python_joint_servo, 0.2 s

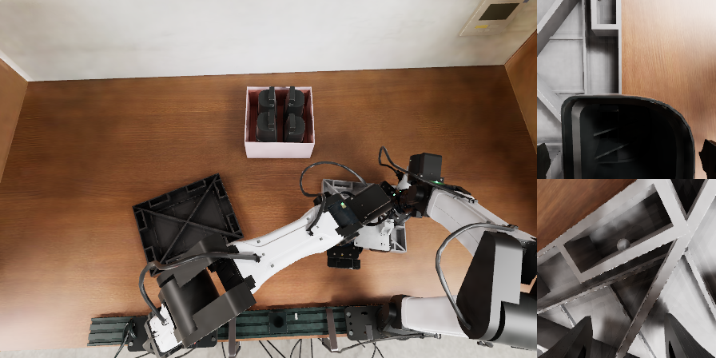R joints -13 93 42 -28 -16 27, 282 -269 25, 21 23 -95, -59 -74 -32, 42. L joints -63 117 88 -45 11 34, 179 -165 84, -6 -32 -94, -99 14 1, 92. Camera 66 22 794, 37 -1 -93, -4 -100 -1
right.servo_j([-0.231, 1.617, 0.730, -0.494, -0.276, 0.476])
right.gripper.move(0.042)
left.servo_j([-1.092, 2.050, 1.534, -0.781, 0.195, 0.598])
left.gripper.move(0.092)

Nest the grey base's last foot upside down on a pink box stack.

right.servo_j([-0.235, 1.668, 0.700, -0.502, -0.240, 0.476])
left.servo_j([-1.093, 2.054, 1.537, -0.780, 0.195, 0.597])
left.gripper.move(0.080)
